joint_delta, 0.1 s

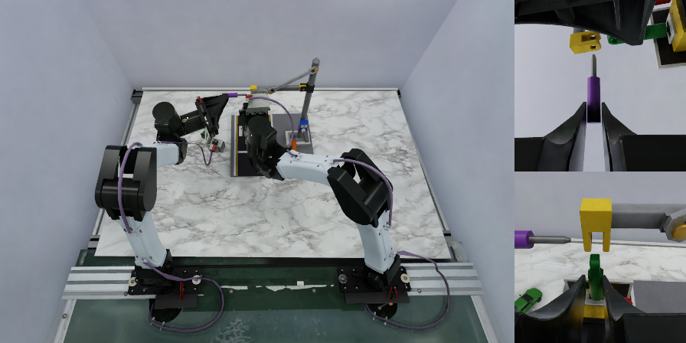R joints 47 122 82 44 44 -4, 484 45 207, 100 5 4, 5 -100 2, 14. L joints -5 110 59 64 64 90, 478 128 249, 36 -93 8, 22 0 -97, 13. Camera -108 40 840, 49 -1 -87, -1 -100 0

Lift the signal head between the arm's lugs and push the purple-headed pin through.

R499497506495504500486 L499504499511495491487
